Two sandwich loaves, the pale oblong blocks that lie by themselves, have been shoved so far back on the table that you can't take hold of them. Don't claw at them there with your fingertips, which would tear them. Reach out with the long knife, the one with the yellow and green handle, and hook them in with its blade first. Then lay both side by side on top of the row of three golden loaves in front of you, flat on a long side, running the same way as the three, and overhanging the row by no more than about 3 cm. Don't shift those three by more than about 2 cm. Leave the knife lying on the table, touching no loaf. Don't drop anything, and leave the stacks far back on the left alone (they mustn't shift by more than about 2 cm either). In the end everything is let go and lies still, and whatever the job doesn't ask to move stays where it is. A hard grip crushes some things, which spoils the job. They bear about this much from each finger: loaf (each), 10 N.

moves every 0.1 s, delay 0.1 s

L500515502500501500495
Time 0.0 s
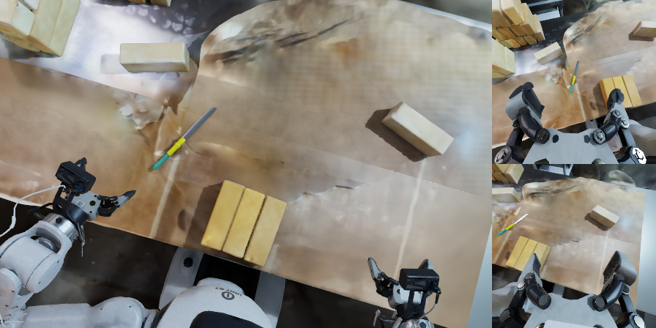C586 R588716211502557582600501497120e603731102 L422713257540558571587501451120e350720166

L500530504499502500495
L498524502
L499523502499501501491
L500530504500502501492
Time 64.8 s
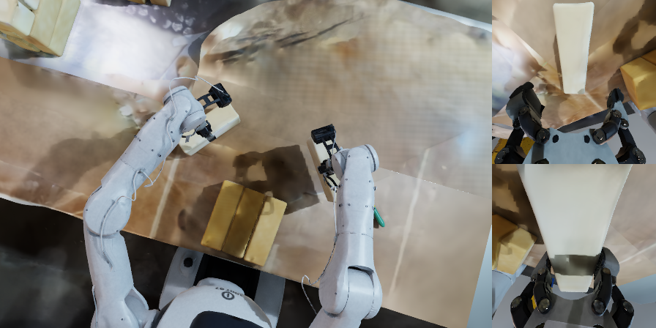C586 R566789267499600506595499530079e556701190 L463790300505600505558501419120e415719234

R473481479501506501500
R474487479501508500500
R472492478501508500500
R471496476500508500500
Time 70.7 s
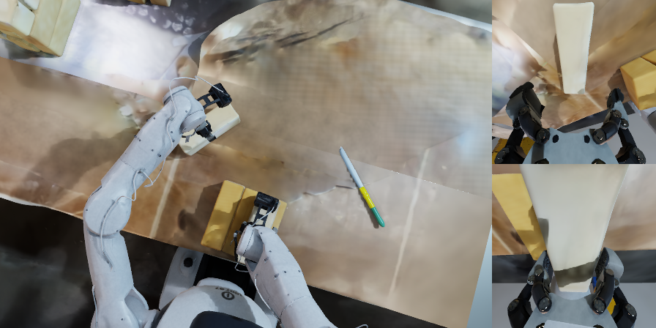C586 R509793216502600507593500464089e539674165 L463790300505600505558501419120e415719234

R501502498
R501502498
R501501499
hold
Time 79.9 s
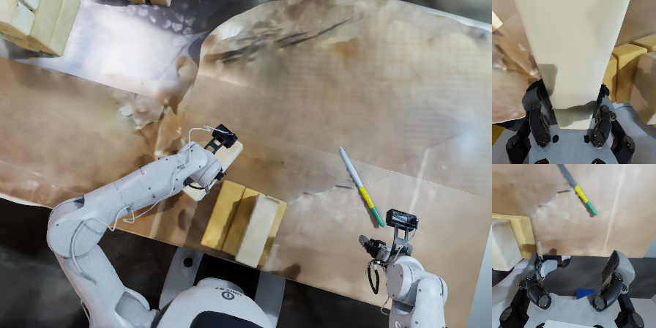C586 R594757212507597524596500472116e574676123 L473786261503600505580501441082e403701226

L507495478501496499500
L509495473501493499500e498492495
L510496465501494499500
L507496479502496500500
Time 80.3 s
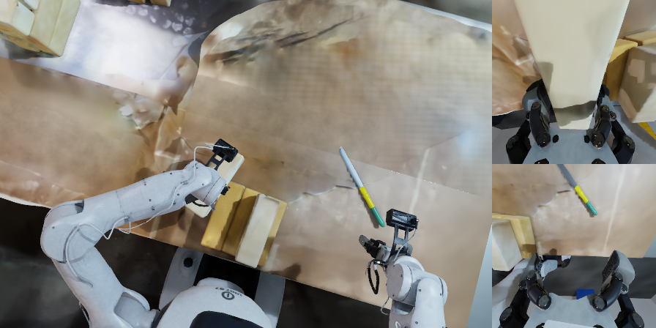C586 R594757212507597524596500472116e574676123 L475786250502600506586501448082e401699225

L507496477501496499500
L509496473501493499500
L510496467500494499500
L508497478501496499500e505490495
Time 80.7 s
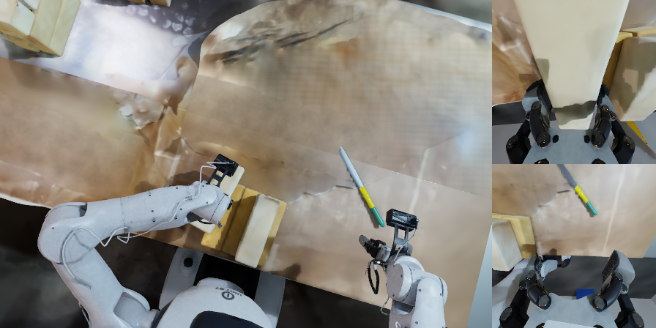C586 R594757212507597524596500472116e574676123 L478786239501600506590501457082e401698224

L507497482501497499500e506487494
L504496486502497500500
L504497485501497500500
L506497487501498499500e509483491
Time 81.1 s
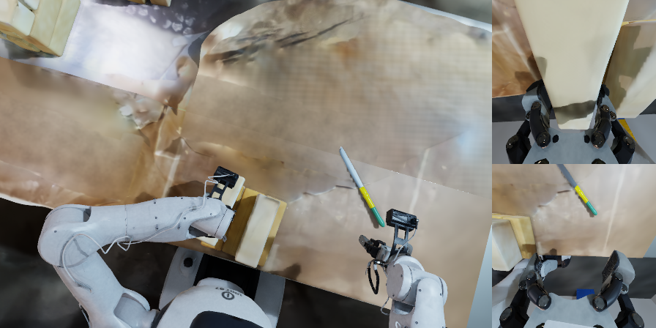C586 R594757212507597524596500472116e574676123 L480786231502600505592500461082e403695223

L504497492502498500500e509482490
L502497495
L502497496502499500500
L503498495e506488492
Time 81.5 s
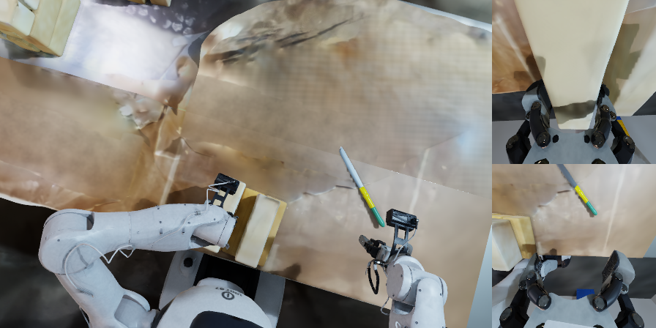C586 R594757212507597524596500472116e574676123 L480786227501600506593501464082e406690220

L503497496501499500500e508485490
L502497498
L503497498501499499500
L503498498
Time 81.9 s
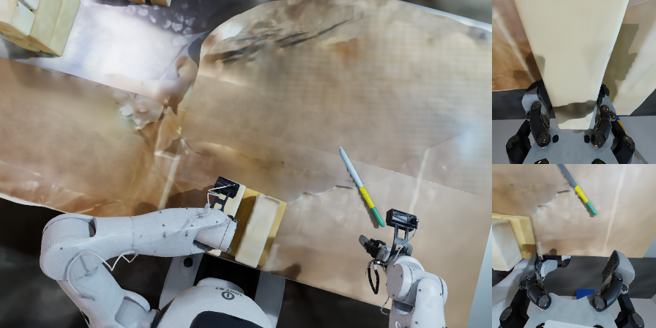C586 R594757212507597524596500472116e574676123 L481786225501600506594501466082e408686218

L503498500e507487490
L502497501e507486489
L500496504
L502497503
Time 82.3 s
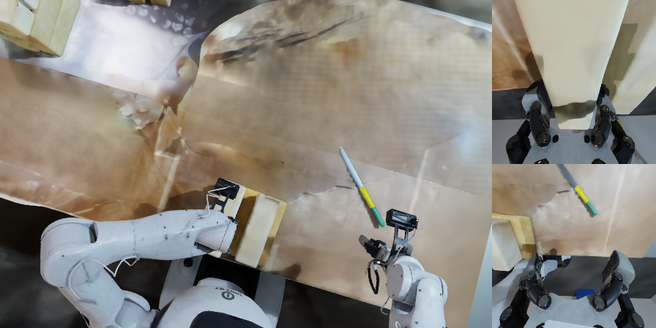C586 R594757212507597524596500472116e574676123 L481786225501600506594501466082e410684216

L502498502
L502498501
L502498501
L501499500
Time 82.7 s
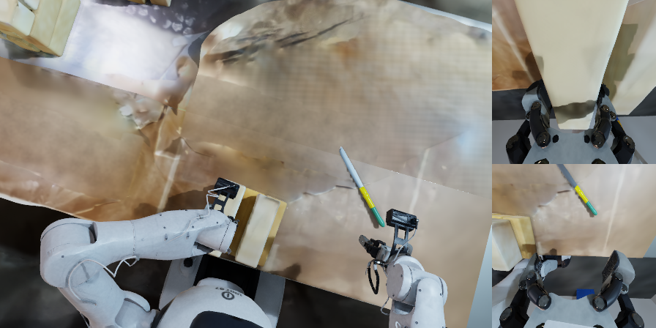C586 R594757212507597524596500472116e574676123 L481786225501600506594501466082e410684216

hold
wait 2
L504507498
L508512497
L506511496e518493496
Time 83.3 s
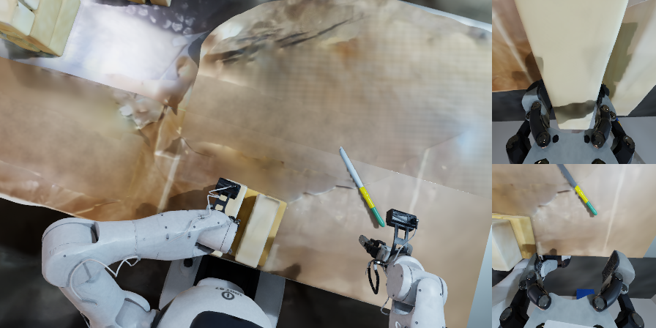C586 R594757212507597524596500472116e574676123 L483788224502600507594500466082e412684216

L504509498e518488491
L501508502
L502508502
L502507500e515492492
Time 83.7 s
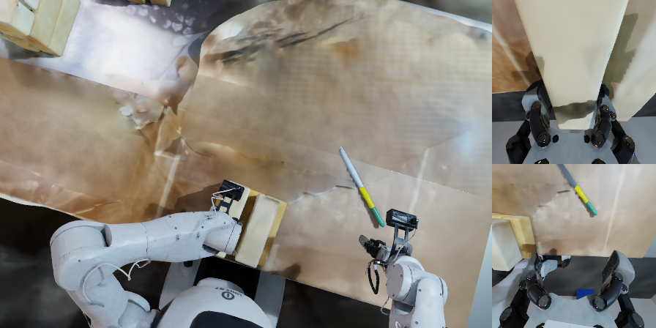C586 R594757212507597524596500472116e574676123 L485791224502600507594501465082e418681214

L501506500e517487487
L498504503
L498505503
L499506501e511495493
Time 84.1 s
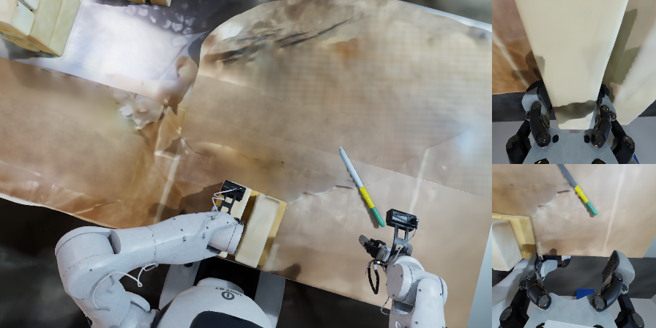C586 R594757212507597524596500472116e574676123 L485793223502600507594500465082e422679212

L499506500e513493491
L498503502501499501514
L498502502501499501511
L497502501500500501506
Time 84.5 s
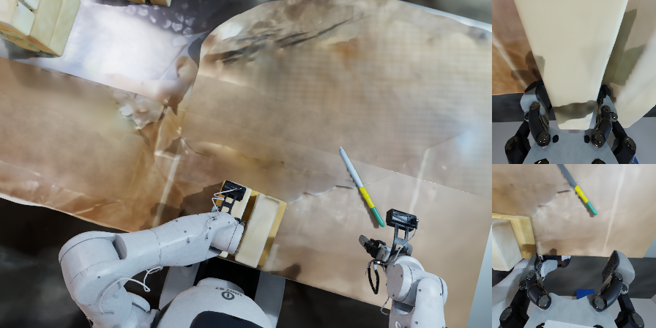C586 R594757212507597524596500472116e574676123 L486794223502600507594500466093e425677210

L497502501
L498501501
L499501500
hold
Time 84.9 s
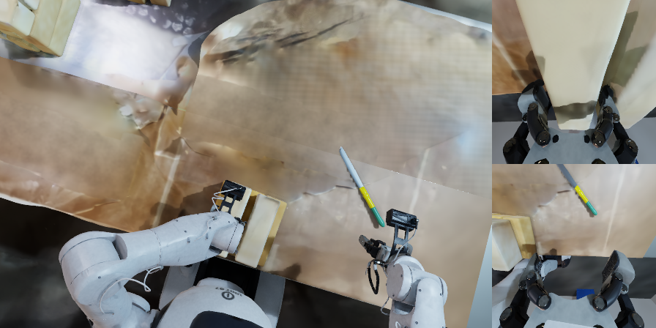C586 R594757212507597524596500472116e574676123 L485794224502600507594501466093e424676209

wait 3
L499485500
L498470501
L496455509501500498507
L491448514501500498507
L485448521502499499517e475483470
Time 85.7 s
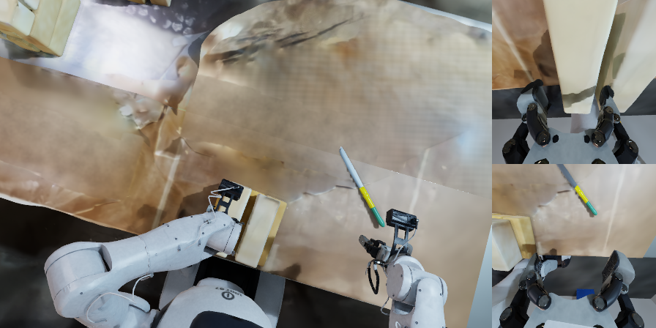C586 R594757212507597524596500472116e574676123 L482779225501600505594501465098e418672203

L481451525502499499514e477487473
L482458523501499499516
L486464519501498498510
L494480511501499498506
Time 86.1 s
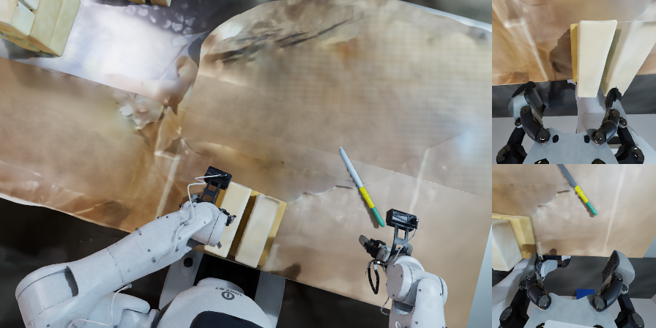C586 R594757212507597524596500472116e574676123 L474762233501600506594502466119e410669195

L500493504
hold
hold
hold
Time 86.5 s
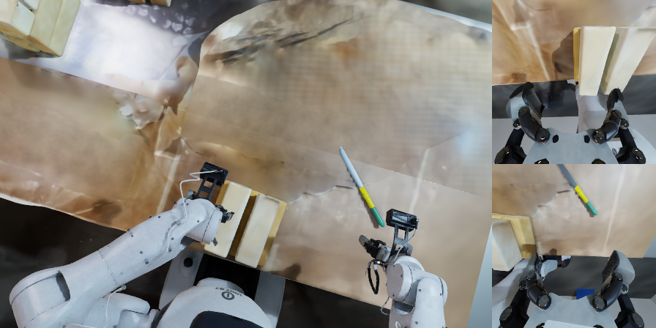C586 R594757212507597524596500472116e574676123 L474761234502600507594501466120e408668194

hold
hold
hold
hold
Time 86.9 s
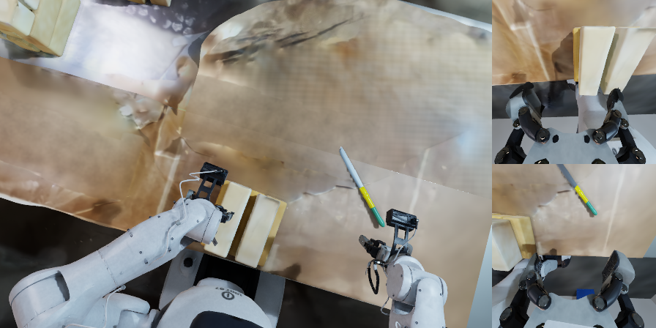C586 R594757212507597524596500472116e574676123 L474761234502600507594501466120e408668194

hold
hold
hold
hold
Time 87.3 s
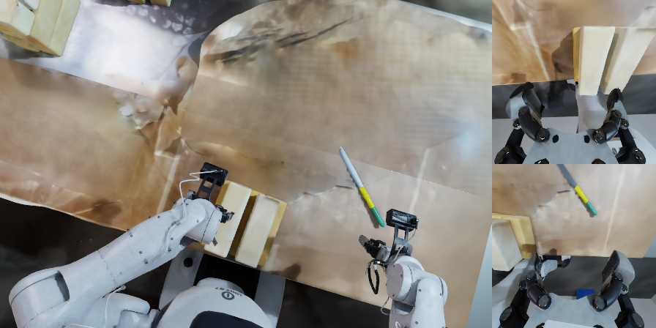C586 R594757212507597524596500472116e574676123 L474761234502600507594501466120e408668194

hold
hold
hold
hold
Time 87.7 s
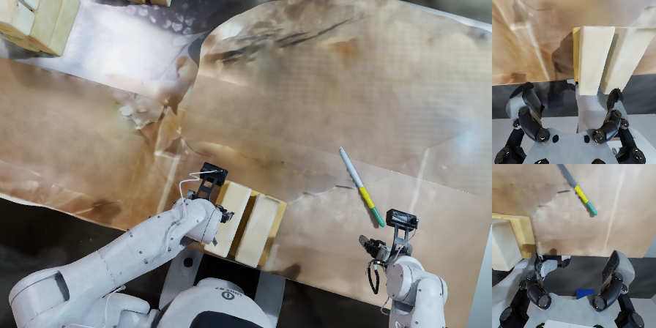C586 R594757212507597524596500472116e574676123 L474761234502600507594501466120e408668194

done
